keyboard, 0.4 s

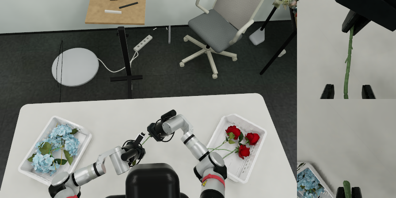R 16 1240 401, -49 87 4, 67 41 -62, 5. L -54 1216 313, 37 82 44, 81 -5 -58, 35. Camera 1417, 0 89 46, 100 0 0

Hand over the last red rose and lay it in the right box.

R> x5 L> a8 r19 s10
